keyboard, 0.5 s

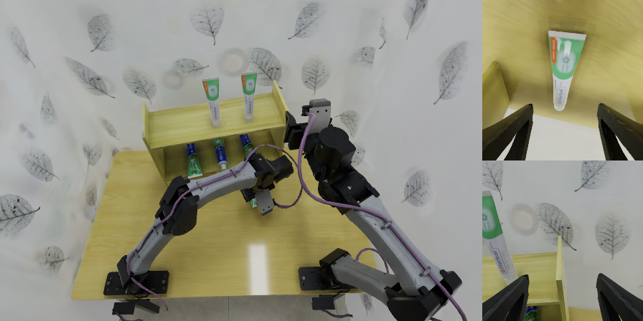R 141 514 504, -19 3 98, 98 6 19, 59. L 26 863 478, -12 92 36, -88 7 -46, 59. Camera 959, -2 82 57, 100 2 0

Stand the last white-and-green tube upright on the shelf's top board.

L> d3 f6 w10 i1 e3 j2
